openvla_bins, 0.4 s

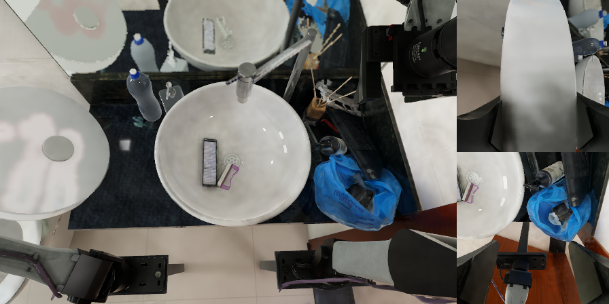R 262 -96 458, -4 -4 100, 100 -3 4, 84. L -612 -21 625, 33 -66 68, 65 -37 -67, 64. Camera 811, 2 -37 -93

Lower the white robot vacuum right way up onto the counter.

128 128 128 128 128 128 248 150 135 137 129 138 124 69
